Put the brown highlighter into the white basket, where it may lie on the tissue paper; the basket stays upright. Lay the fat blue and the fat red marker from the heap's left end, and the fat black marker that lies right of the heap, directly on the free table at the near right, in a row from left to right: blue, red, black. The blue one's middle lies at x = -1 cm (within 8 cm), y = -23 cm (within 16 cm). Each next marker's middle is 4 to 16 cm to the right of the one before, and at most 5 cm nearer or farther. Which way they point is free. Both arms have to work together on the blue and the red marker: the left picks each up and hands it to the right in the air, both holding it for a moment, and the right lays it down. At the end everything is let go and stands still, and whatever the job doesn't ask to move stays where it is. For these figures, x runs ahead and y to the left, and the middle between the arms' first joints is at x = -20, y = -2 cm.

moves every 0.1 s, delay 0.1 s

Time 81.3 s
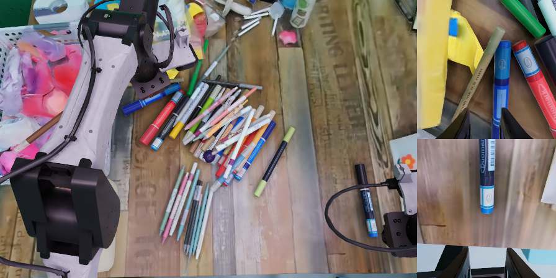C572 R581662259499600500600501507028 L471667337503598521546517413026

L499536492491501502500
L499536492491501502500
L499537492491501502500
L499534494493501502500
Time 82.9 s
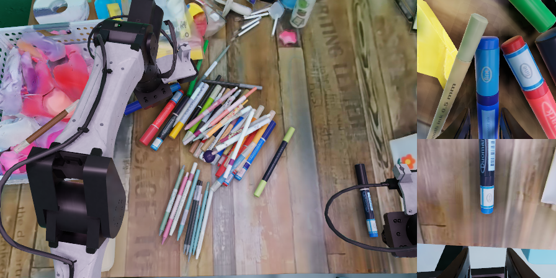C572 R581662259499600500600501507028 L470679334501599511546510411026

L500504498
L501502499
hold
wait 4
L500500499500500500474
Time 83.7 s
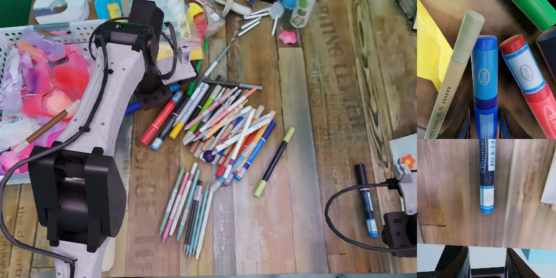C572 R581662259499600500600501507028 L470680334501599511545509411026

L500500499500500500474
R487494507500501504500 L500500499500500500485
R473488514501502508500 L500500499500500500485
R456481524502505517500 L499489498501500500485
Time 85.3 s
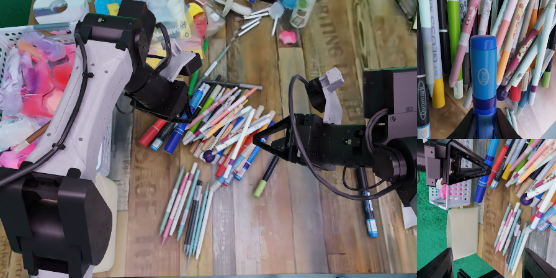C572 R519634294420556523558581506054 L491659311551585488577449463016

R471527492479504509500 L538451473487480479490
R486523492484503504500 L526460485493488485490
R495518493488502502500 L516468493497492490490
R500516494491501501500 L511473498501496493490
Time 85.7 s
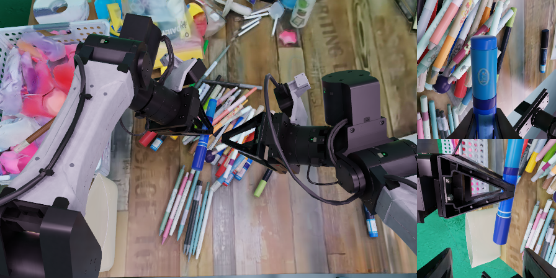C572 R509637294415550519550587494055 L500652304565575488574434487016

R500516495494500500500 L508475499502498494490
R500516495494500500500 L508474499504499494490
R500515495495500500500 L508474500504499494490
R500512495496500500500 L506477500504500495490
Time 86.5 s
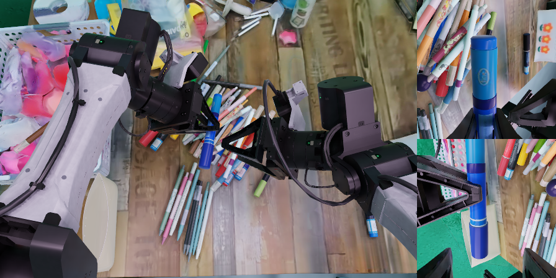C572 R510641292416551517550586488055 L503645303570571491570430488016

hold
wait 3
R494502501500499500500
R487504503
R483506503499499500500
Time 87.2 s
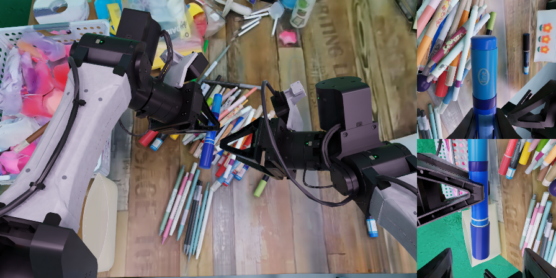C572 R508641292415550516549586490055 L503645303570571491570430488016

R484507504498500499500
R485508505
R485507507
R487506508
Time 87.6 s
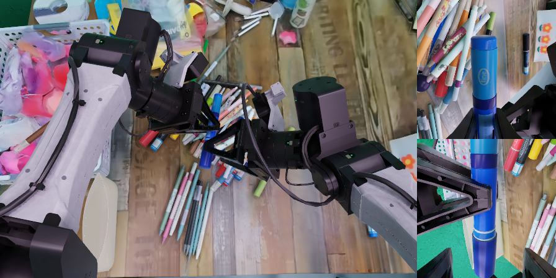C572 R502643292414549513549587490055 L503645303570571491570430488016

R489506508499502498500
R494503507500503498500
R498499507
R500496508502503499500
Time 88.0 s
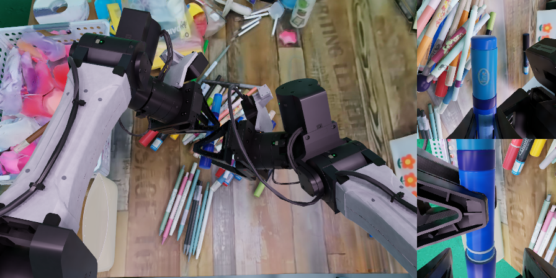C572 R498646292414551512549586488055 L503645303570571491570430488016

R501496507
R501496507
R501496507
R500496506502501500460
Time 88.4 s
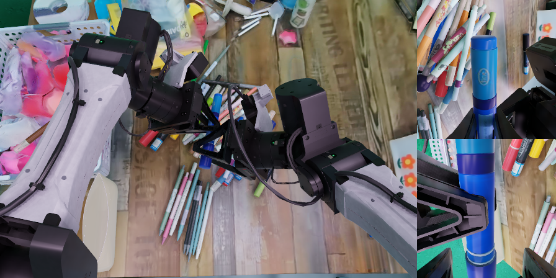C572 R498646293415551512550586488055 L503645303570571491570430488016

R500495505502501500460
R500495505502500500466
R501498504501501500483
R501498504501501500484
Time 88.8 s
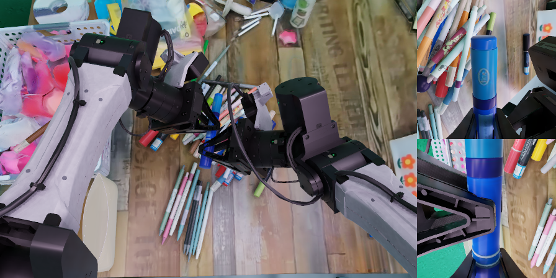C572 R498645293415551513549586489016 L503645303570571491570430488016

R501498503501501499484
R500498503501501500484
R500498503
R500498502
R500498501
R499498501
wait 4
L500501500499500500521
L500501500499500500521
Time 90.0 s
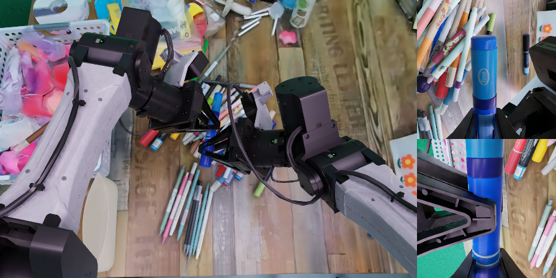C572 R498645294415551514549586489016 L503645303570571492570430488017

L500501500499500500517
R500502496
R500502495 L494494501
R500502495 L487488501
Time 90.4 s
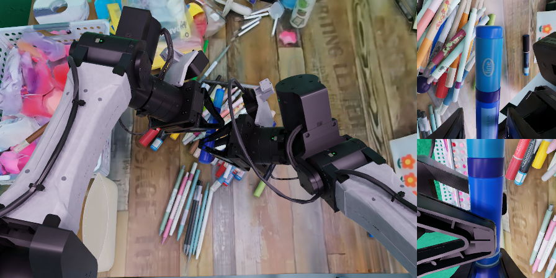C572 R498644295415551516549586489016 L503644303570571492570430488036

R513507489499497497490 L478489509504503504500
R525511482499497494490 L470494517507505509500
R542514475501495486490 L470510523510508516500
R553516470503493479490 L473529525509510522500
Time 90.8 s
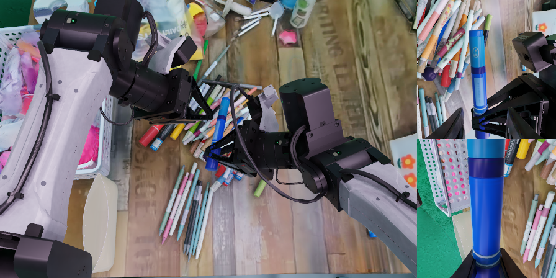C572 R502648291418557511555582484016 L497635305567574494573433483036

R559520469506490471490 L476541523507512526500
R560520474509487466490 L477543522507512528500
R561519479511485462490 L479541520508512529500
R563517484511484460490 L482539517507512530500
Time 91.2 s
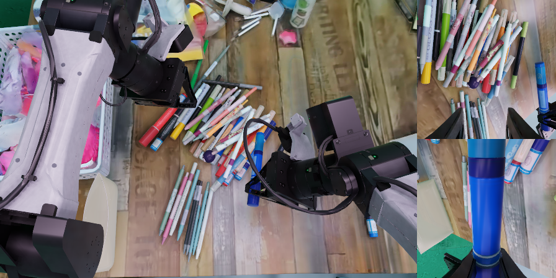C572 R521655277438579499578561483016 L490640313548588498583454469036

R566523483510485458490 L481540516507512530500
R568528482508486457490 L478542516506512530500
R560542482505489461490 L474547516506512530494
R553556478500491464490 L473550518506511530494
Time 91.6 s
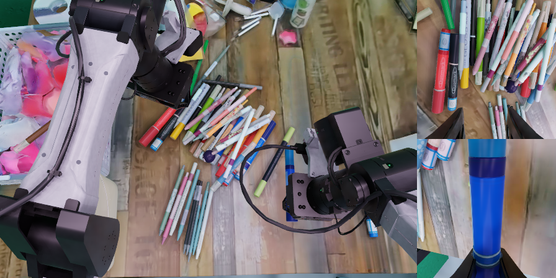C572 R538661271473596500596527499016 L486646318524597505587480455035

R536555483499493474490 L472553510501508524494
R524550487498495482490 L473553503497505518500
R516537489497497489490 L476548500495503512495
R512528487496498492490 L480541498495502508500
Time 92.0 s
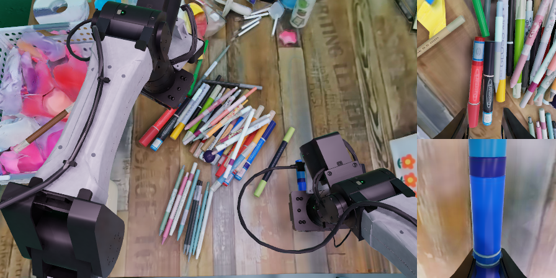C572 R547676269494600501600506505016 L481656322507599511585500448027

R509517488496498495490 L483534497495501506500
R507512488496498496490 L484531496495501505500
R506509489497498496490 L488525496495500504500
R506509489497499496490 L491522496495500503500
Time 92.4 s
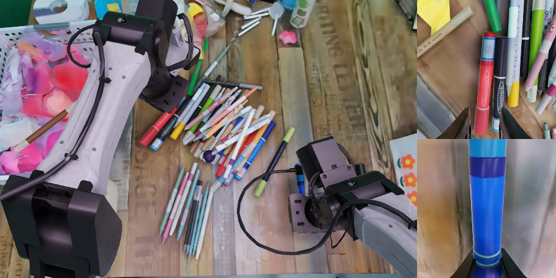C572 R548679269497600501600503505016 L478661323504599511585502447025

R506509489497499496514 L492520496496500503500
R506509489497499497514 L492520496496500503500
R505507491497499497511 L492521495495500503500
R503504495 L492519495496500503500
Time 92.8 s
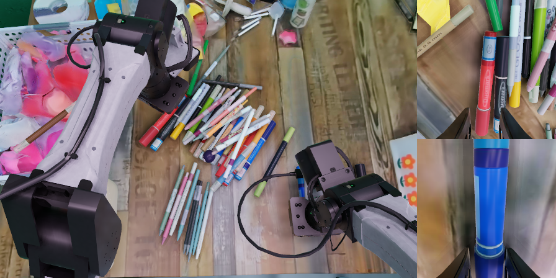C572 R549681267498600499600502506029 L478662323504599510584502446025

R502492497 L493517497496500503500
R502482497 L495514497497500503500
R501465500 L498510499
R496449512505500502500 L499506499
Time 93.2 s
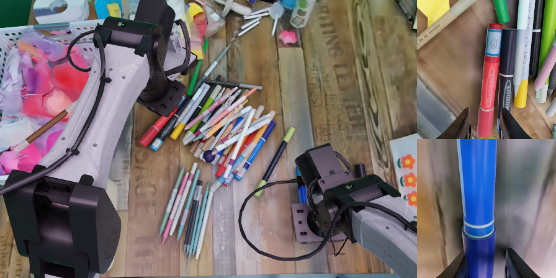C572 R551680262502600492600499506029 L476665322502600508584503446025

R493448518509500503500 L500504500
R494455516508500503500 L501502500
R496471511506500502500
R496481511505500502500
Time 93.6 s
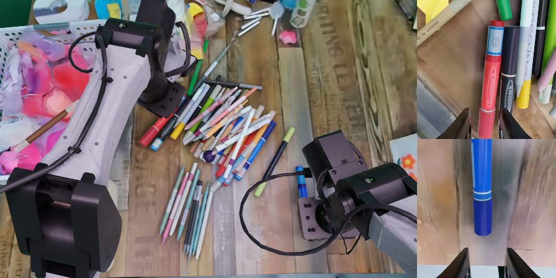C572 R550667264502600494600499506029 L476666322501600507584503446025

R497487509505500502500
R497489508504500502500
R497489508504500502500
R497489507504500502500
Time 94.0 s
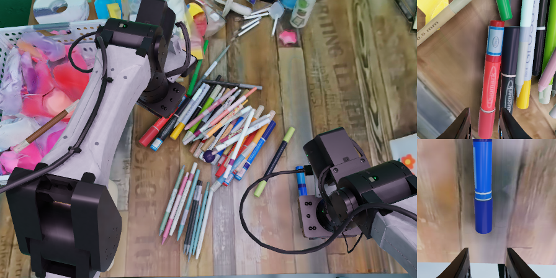C572 R550666265501600495600499506029 L476666322501600507584503446025

R498491506504500502500
R498494504
R499497502
hold
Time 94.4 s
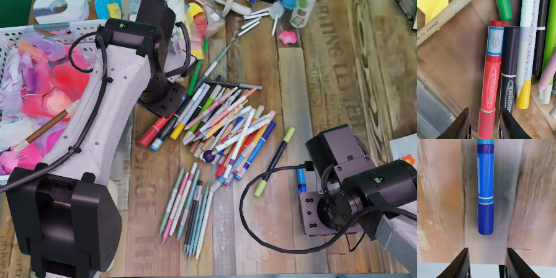C572 R549663266500600498600500507029 L476666322501600507584503446025

hold
hold
L498501498
L497503496500501500500
L496503493
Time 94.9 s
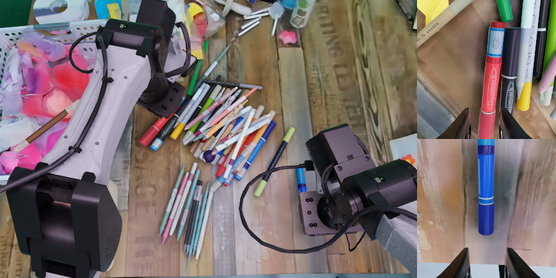C572 R549663266500600499600500507029 L476667322501600507584503446025

L495499493500503500500
L494493494501503500500
L495488497502502499500
L494484499504502499500
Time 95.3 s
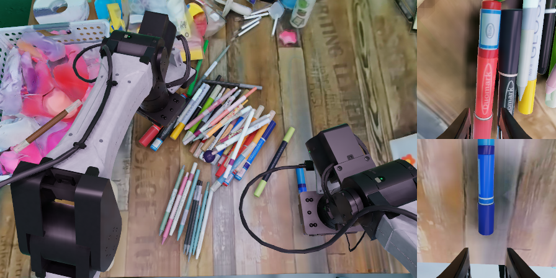C572 R549663266500600499600500507029 L475673318500600502583501445025

L494483499505502499500
L493482497504502499500
L493479497505503499500
L493478499506503499500
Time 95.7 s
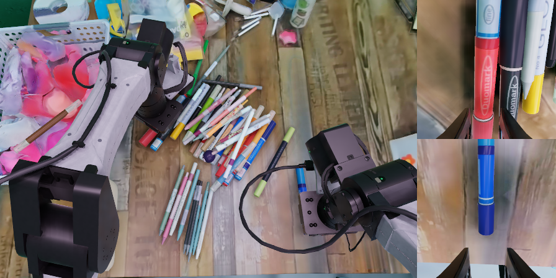C572 R549663266500600499600500507029 L473676317500600500582500443025

L495477500506502499500
L495478500505502499500
L494480499505502499500
L493481498505502499500
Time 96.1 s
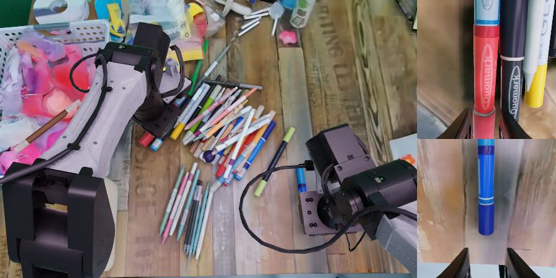C572 R549663266500600499600500507029 L472676315500600501581501441025

L493481498505502499500
L494481498505503499500
L495479500505502499500
L497481502505502499500
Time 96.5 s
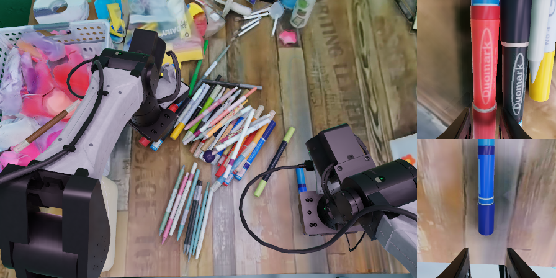C572 R549663266500600499600500507029 L470677313500600500580500440025

L497483503504501499500
L498484502504501499500
L498487502503500499500
L497489501
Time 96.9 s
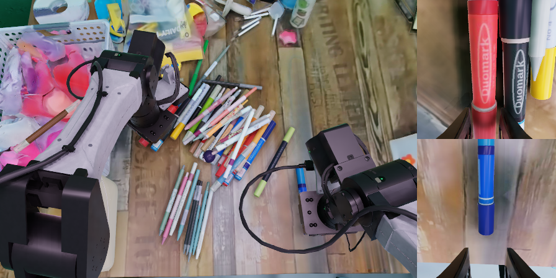C572 R549663266500600499600500507029 L470678313500600500579500439025

L497490502502500499500
L497489501
L498488502
L498488502
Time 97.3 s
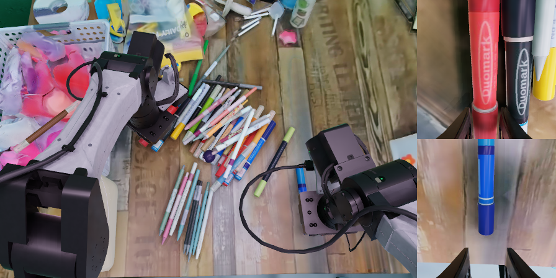C572 R549663266500600499600500507029 L470678313500600500579500439025

L498488502
L498488502
L498488502
L499488502
L500489503
L501489503
L501490503
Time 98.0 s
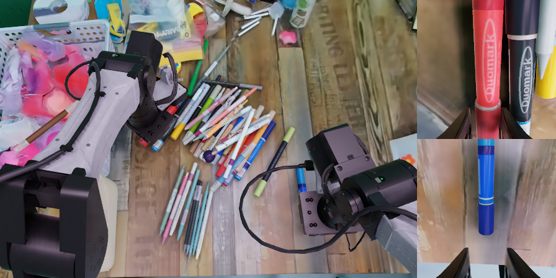C572 R549663266500600499600500507029 L469678313500600500579500439025

L501492502
L501496501
hold
hold
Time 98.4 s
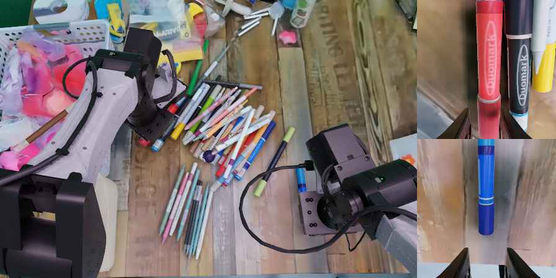C572 R549663266500600499600500507029 L469676313500600502579501439025

hold
L499502499499500500500
L498504498
L498506498498500500500
L499509497497500501500
L500512497497500501500
L500514497496500501500
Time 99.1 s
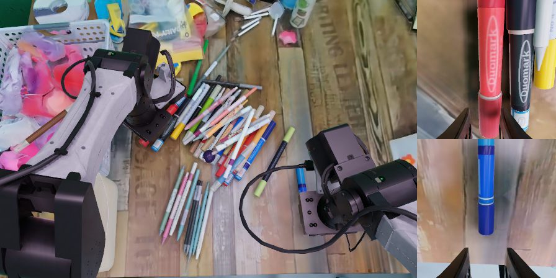C572 R549663266500600499600500507029 L469676313500600501579501439025

L500514497496500501500
L500514498497500501500
L501514498497500500500
L500515498497500501500
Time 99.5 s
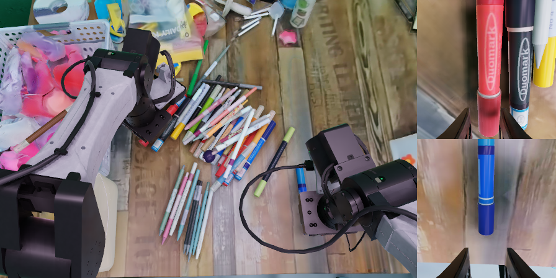C572 R549663266500600499600500507029 L469676312500600501579501439025

L500516497496500501495
L500517497496500501495
L500517497496500501500
L500517497496500501500
L500516497496500501500
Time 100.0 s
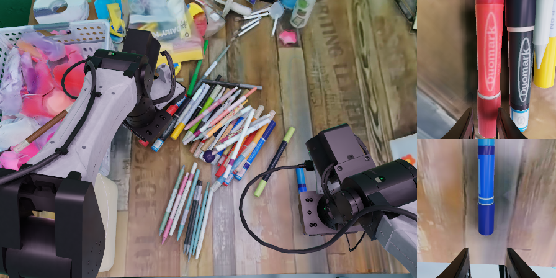C572 R549663266500600499600500507029 L469676312500600500579500439021

L500515498496500501500
L501515498497500501500
L500514498497500501500
L500512497
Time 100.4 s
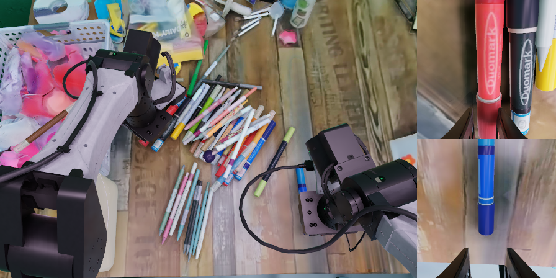C572 R549663266500600499600500507029 L469677312499600499579500439021

L500508498
L501504499
hold
hold
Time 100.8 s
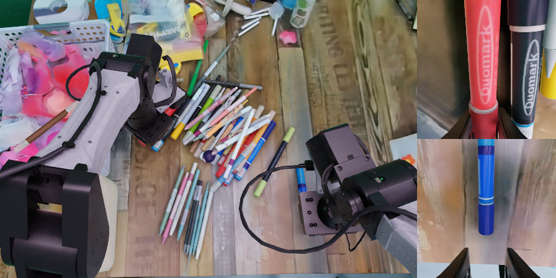C572 R549663266500600499600500507029 L468680311499600496579499439021

hold
L499500500500500500479
L499500500500500500479
L500500500500500500485
L500500500500500500485
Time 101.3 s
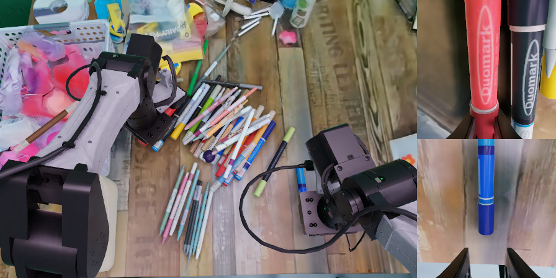C572 R549663266500600499600500507029 L468680311499600496579499439016

R490490511500502507500 L501488499500500500485
R480479522501503515500 L502476498
R469468536502506528506 L512457494498496492490
R463465539500508537506 L523441492497491485490
R458465538499508544511 L539437486495484474490
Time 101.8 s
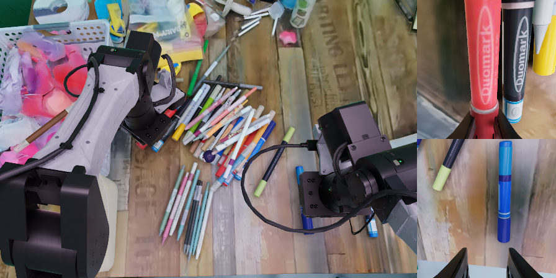C572 R544655275484599504599516502033 L469675308500599489580493441016

R455465537499507549508 L550438482495479466490
R451464538500507551512 L557441477492475461490
R447461539500507552508 L560443473489474458490
R441472533498506547510 L558447466487475460490
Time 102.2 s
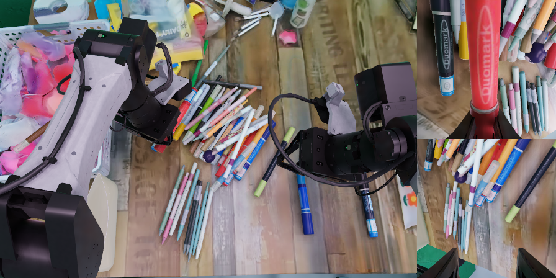C572 R532644290443581513581558496047 L481661302529594483584466458015

R438484526494506542507 L556450465486477462490
R449503507488503529500 L547455473490482470490
R459522489480501517500 L539459478492487477490
R478524487481501508500 L527469485495493485490
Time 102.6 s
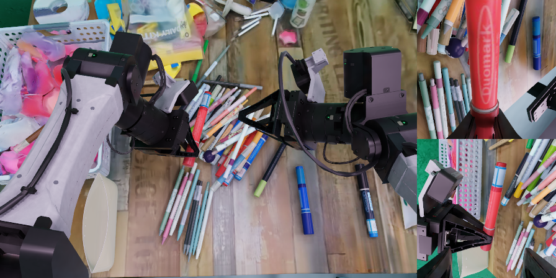C572 R515636303418552523554584501055 L495652293559579483577438482015

R489519490486501504500 L517477489497496490490
R496516492490500502500 L510482493499498493490
R497515493492499501500 L507484494500499494490
R497516493493499501500 L506484495501499495490
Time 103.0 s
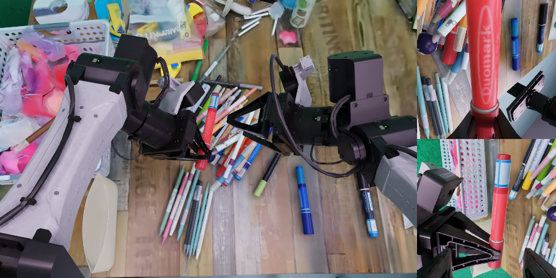C572 R512637302416550520550586493055 L499649291565574482573433488015

R497515493493499501500 L506485495502499495490
R497513493494499501500 L505487495502500496490
R498507496497499500500 L504491497501500497490
R499503498 L502497499
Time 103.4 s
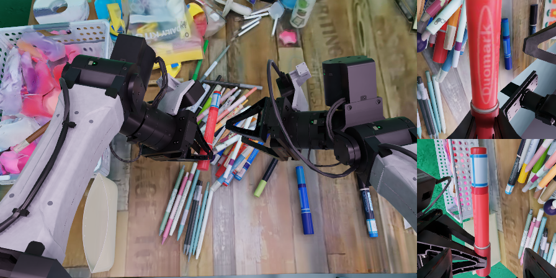C572 R511640300416551517549586488055 L500645290568572484571430488015

hold
hold
L500502500
L499502500
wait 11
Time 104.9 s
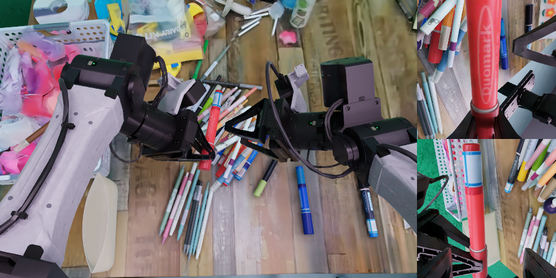C572 R511641300415551516550586488056 L500645290569571484570429488015

hold
R493501502500499500500
R487503503
R482504504500498500500
R482503505500499500500
R483503507
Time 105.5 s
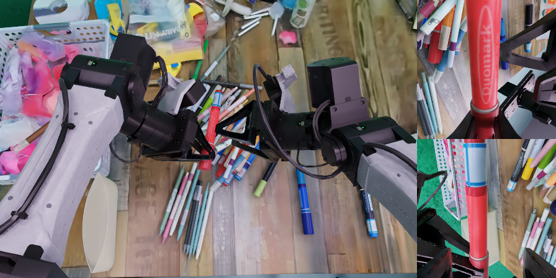C572 R506643299415551513550586491056 L500645290569571484570429488015

R483502508500501500500
R485501508
R487500508
R492497508
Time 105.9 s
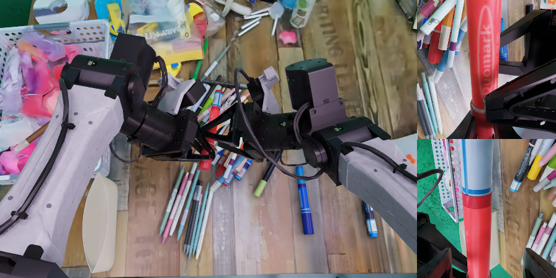C572 R501646300415551511550586492056 L500645290569571484570429488015

R496495508
R498494507
R498493507
R498493507
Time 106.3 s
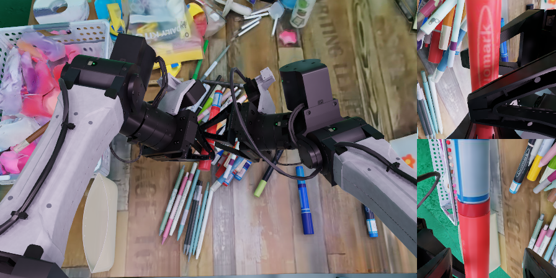C572 R500646300415551512550586490056 L500645290569571484570430488015

R498493507
R498493507501501501460
R499493506501501501460
R499494504501501500465
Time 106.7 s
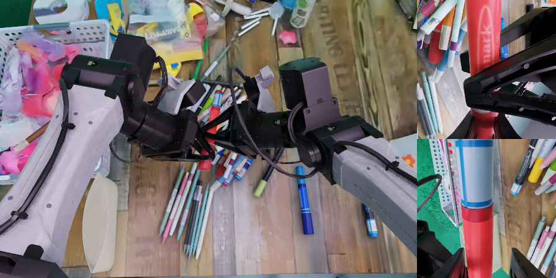C572 R499646301415551512550586490026 L500645290569571484570430488015

R501498502500501500483
R501498502501501500485
R501498502501500500485
R501498502501500500485
R500498502
R500498502
R500498502
R500498502
R500498502
R500498502
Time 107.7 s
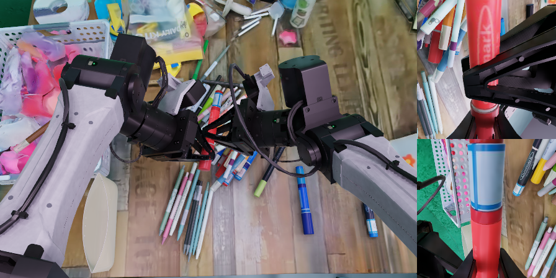C572 R499645301415551512550586490016 L500645290569571483570429488015

R500498501
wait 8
L500500500500500500521
L500500500500500500521
L500500500500500500517
R501506495
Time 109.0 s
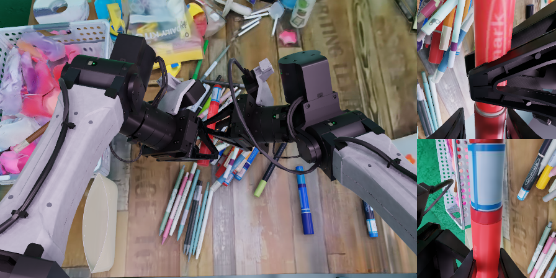C572 R498643303414550514549587493016 L500645290569571484570429488035

R502507494497500499490 L494493501
R502507494497500499490 L488487502
R517512488497500496490 L479479506504499505500
R532516482497499493490 L471472513508497509500
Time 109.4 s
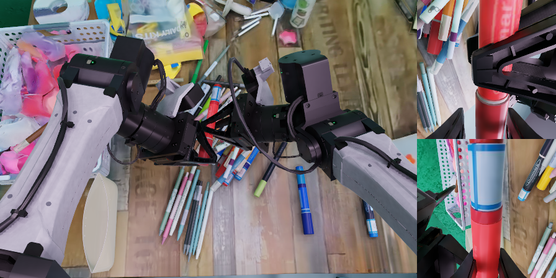C572 R499644302415551513550586492016 L499644288568571480571430490035

R553519476499497485490 L467472512511496516500
R564515475504494479490 L467472510513495521500
R569515476509490472490 L467472507514494525500
R571515480512487467490 L466468506516492527500
